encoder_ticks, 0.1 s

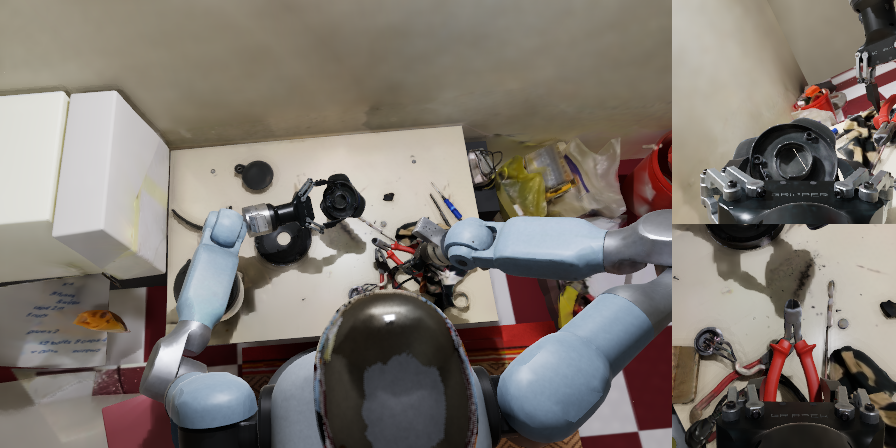R joints 21 33 -93 114 76 -32 12, 355 -144 99, 19 30 -93, 82 -57 -1, 60. L joints 40 -65 -4 -68 -4 -34 54, 498 7 166, 25 -95 -20, -87 -13 -47, 96. Camera 23 41 1329, 33 -1 -94, -8 -100 -2
2282,2422,986,3343,2910,1685,2189,60,2507,1312,2003,1273,2000,1665,2667,96

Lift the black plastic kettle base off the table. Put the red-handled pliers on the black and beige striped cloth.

2328,2368,954,3290,2816,1706,2052,19,2507,1312,2002,1272,1998,1665,2667,55
